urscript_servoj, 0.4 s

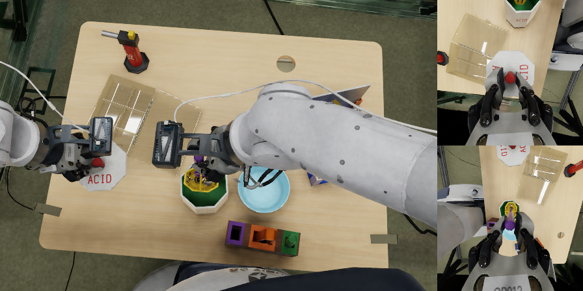R joints 55 -94 -50 -105 40 -25 18, 322 102 275, 1 50 -87, 100 0 1, 18. L joints 61 -5 -42 -108 37 -57 -24, 328 311 166, 7 -52 -85, -99 -14 0, 21. Camera 125 50 1030, 29 2 -96, 8 -100 0
servoj([0.9601, -1.6348, -0.8677, -1.8362, 0.7010, -0.4447, 0.3072]) # right
rq_move(219) # right
servoj([1.0603, -0.0831, -0.7259, -1.8928, 0.6518, -0.9993, -0.4263]) # left
rq_move(212) # left

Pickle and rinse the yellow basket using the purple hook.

servoj([0.8409, -1.6489, -0.8886, -1.8517, 0.6152, -0.3576, 0.2475]) # right
rq_move(255) # right
rq_move(255) # left
